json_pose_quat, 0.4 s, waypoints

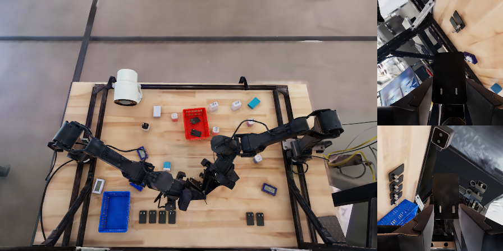R -164 -52 158, -76 53 -36, -57 -29 77, 23. L -180 -36 153, -21 -92 -32, 60 14 -79, 29. Camera -302 15 1041, 41 -1 -91, 0 -100 1
{"right": {"position": [-0.164, -0.052, 0.158], "rotation": [0.102, 0.580, -0.587, -0.556], "gripper": 0.023}, "left": {"position": [-0.180, -0.036, 0.153], "rotation": [0.104, 0.322, 0.746, -0.573], "gripper": 0.029}}

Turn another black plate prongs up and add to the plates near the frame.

{"right": {"position": [-0.169, -0.048, 0.155], "rotation": [0.101, 0.580, -0.585, -0.558], "gripper": 0.008}, "left": {"position": [-0.181, -0.036, 0.152], "rotation": [0.102, 0.322, 0.747, -0.573], "gripper": 0.023}}
